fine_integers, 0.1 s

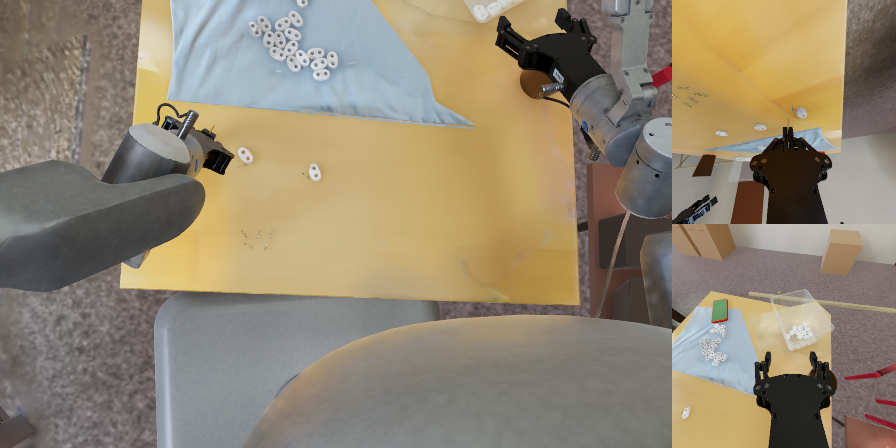R 471 -219 153, 82 14 -56, 17 -99 1, 69. L 364 163 23, 39 -24 -89, 53 85 0, 1. Camera 134 183 869, 14 -20 -97, -4 -98 20
47110,-21908,15294,-27015,-2421,-14425,6940,36370,16304,2325,7359,25768,-1793,88

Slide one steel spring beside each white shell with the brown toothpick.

47110,-21909,15294,-27015,-2421,-14425,6940,36647,15869,2320,7383,25751,-1818,0
